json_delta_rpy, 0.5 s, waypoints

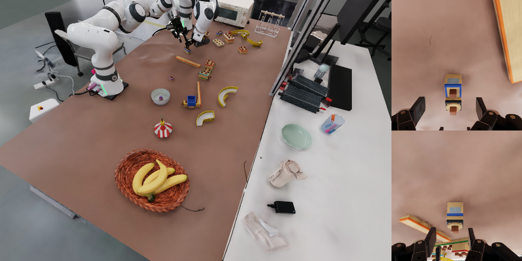R 160 176 79, 63 -33 -70, 46 89 -1, 50. L 253 133 75, -44 23 -87, -46 -89 0, 75. Camera 851 -1151 851, -20 55 -81, 90 43 7

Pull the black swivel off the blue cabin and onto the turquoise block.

{"right": {"position": {"x": 27.4, "y": -11.1, "z": -29.2}, "rotation": {"roll": 0.6, "pitch": -0.2, "yaw": -0.7}}, "left": {"position": {"x": -31.8, "y": 15.2, "z": -55.9}, "rotation": {"roll": 0.4, "pitch": 0.2, "yaw": 0.3}, "grip": 0.56}}
